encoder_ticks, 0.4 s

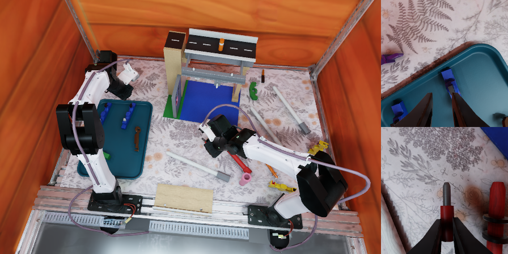R joints 48 88 53 -26 0 -1, 252 -42 76, 33 35 -88, 73 -68 0, 12. L joints 6 109 89 -50 10 35, 444 327 114, 35 -13 -93, -50 -86 -7, 21. Camera -135 19 940, 47 2 -88, 8 -100 2
2597,3048,2649,1748,2050,2041,12,2117,3287,3064,1477,2156,2449,21

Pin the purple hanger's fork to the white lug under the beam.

2596,3039,2657,1741,2047,2041,0,2229,3473,3260,1467,2199,2347,21
